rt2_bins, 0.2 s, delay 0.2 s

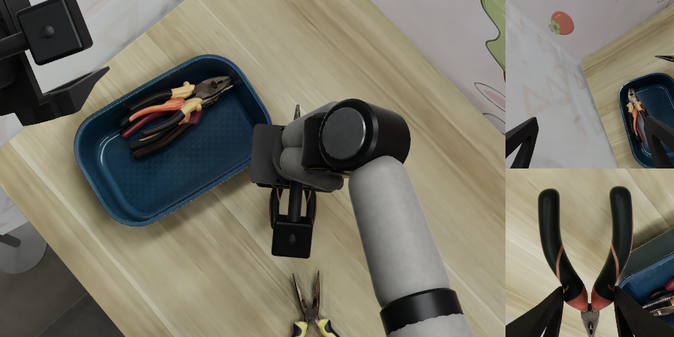R 390 64 109, 8 7 -99, -69 72 -1, 42. L 279 255 371, 79 2 -61, -30 -85 -43, 89. Camera 218 -56 1017, 14 16 -98, 75 -66 0

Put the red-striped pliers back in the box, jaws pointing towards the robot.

0 125 129 98 130 130 127 255 128 128 128 128 128 128 2
